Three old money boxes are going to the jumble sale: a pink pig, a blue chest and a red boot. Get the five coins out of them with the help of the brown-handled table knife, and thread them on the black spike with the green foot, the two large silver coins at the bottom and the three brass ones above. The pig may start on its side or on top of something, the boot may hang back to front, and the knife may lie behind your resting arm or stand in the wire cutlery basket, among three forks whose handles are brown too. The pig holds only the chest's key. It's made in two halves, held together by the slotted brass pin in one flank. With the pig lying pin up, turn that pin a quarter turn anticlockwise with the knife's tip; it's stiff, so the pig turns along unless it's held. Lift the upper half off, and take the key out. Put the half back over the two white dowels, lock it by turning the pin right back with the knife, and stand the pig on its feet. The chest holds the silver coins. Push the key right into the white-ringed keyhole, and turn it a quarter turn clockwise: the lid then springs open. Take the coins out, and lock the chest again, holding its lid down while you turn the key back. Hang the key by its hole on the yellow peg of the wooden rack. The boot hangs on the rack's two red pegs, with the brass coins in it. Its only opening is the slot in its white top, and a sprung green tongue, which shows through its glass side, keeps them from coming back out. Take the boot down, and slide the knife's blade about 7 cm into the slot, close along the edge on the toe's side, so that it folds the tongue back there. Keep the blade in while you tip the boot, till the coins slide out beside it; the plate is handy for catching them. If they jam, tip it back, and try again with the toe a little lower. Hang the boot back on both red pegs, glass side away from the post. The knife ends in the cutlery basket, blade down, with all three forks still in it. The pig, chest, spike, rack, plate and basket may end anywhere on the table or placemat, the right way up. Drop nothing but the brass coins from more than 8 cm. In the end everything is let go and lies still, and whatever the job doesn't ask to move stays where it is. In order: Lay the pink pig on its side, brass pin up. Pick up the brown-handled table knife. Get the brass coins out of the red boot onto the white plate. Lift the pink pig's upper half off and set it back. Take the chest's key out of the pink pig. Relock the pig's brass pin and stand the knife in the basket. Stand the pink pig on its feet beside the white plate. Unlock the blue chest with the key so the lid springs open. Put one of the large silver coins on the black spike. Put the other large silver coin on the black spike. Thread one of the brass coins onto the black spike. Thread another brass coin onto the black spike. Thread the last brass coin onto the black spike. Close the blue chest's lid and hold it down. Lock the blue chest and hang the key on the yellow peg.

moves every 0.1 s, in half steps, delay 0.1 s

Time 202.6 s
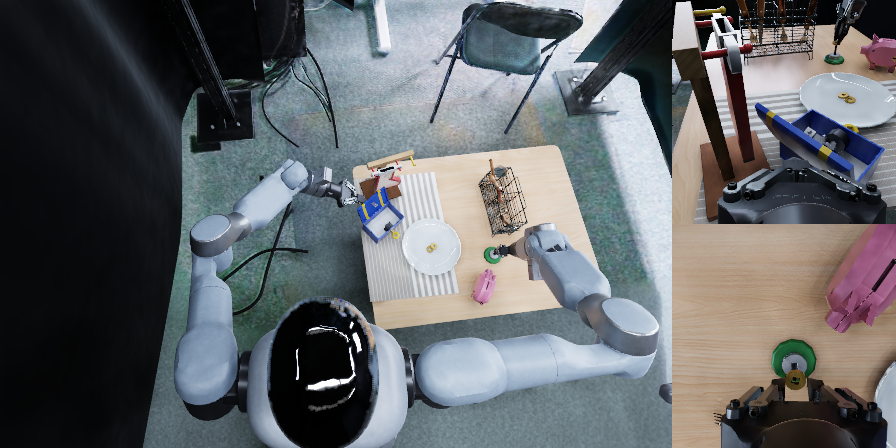C572 R635836335497598520401499489023e632699256 L529827376581558495494500400000e423743312

R503532497
R503546497
R504532494499500498514
R506512493499500498510e497496514
R505502496500500500508e499492509
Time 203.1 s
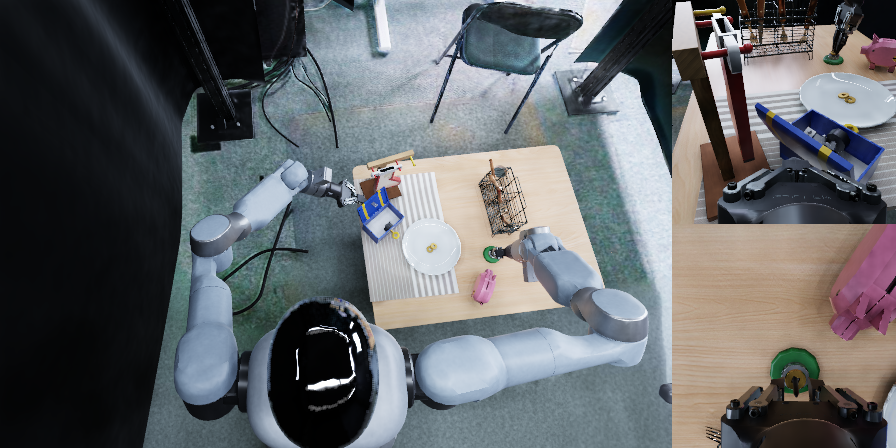C572 R635843335497598521401500489028e631701261 L529827376581558495494500400000e423743312

hold
hold
hold
R502452499
R500404500
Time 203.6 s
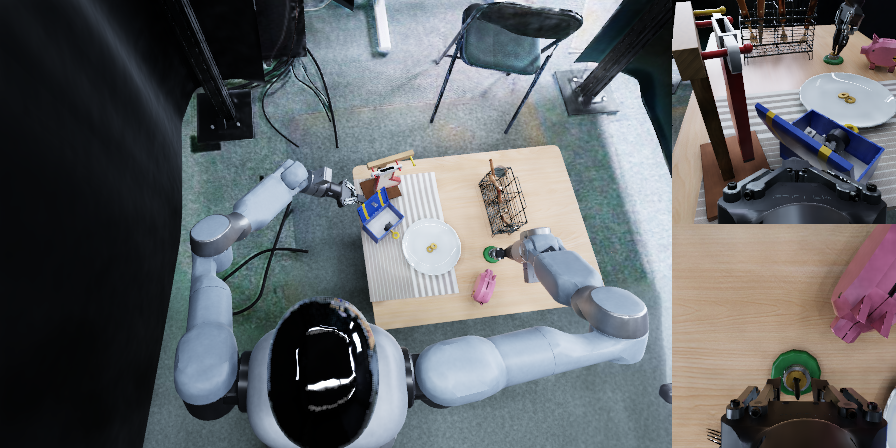C572 R636842334498598520401500488032e631700260 L529827376581558495494500400000e423743312

R471416520518508501500
R438454534531514502500
R423480529528518506500
R430484535526520505500
R450490527517514504500
